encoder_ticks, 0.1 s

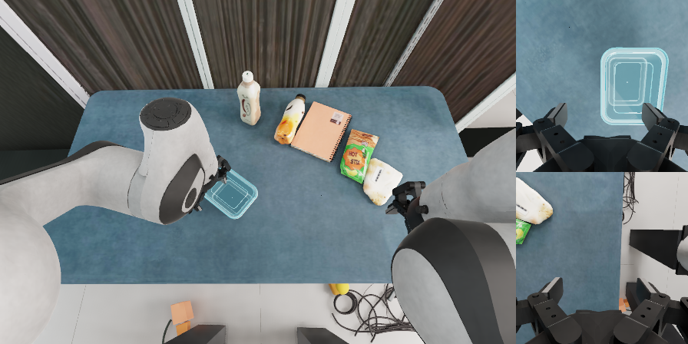R joints 0 -39 0 -153 -1 113 44, 334 -253 300, -1 -1 -100, -100 -2 1, 85. L joints 0 -1 -15 -140 0 139 -113, 462 125 161, 0 1 -100, 79 -61 0, 85. Camera 244 -14 767, 42 3 -91, 2 -100 -2
2043,1599,2051,305,2041,3337,2548,85,2047,2041,1879,452,2047,3635,767,85

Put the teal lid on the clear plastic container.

done
